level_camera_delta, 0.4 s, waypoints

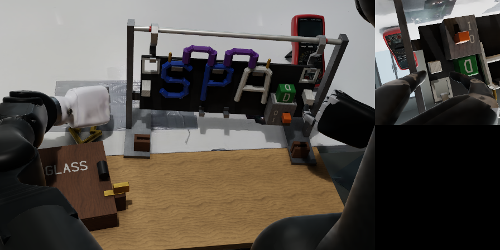R 311 577 666, -26 35 90, -96 -20 -20, 30, tips -6 87 169, -6 140 177, -16 96 119, -34 97 119, -51 98 109. L -142 710 729, -18 71 69, 97 0 26, 43, tips -14 88 171, -15 153 177, 1 103 122, 22 107 121, 38 110 118. Camera 719, 7 70 71, 99 -10 0

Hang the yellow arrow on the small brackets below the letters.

R500500500500500500505t500501500 L499462485494510511457t500500500
